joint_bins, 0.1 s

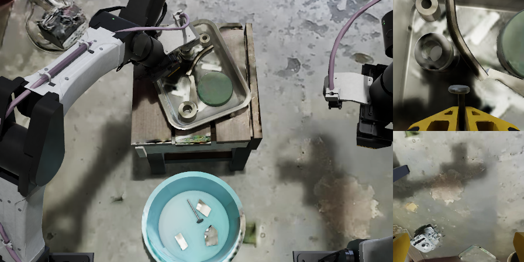R joints -3 93 81 -78 1 -81, 285 -329 493, -1 -1 -100, 98 -21 -1, 91. L joints -26 128 100 -40 15 31, 447 50 395, 22 -38 -90, -87 -50 0, 4. Camera 16 -4 1201, 32 0 -95, -1 -100 0

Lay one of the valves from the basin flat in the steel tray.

128 128 128 128 128 128 247 128 129 127 130 128 128 0
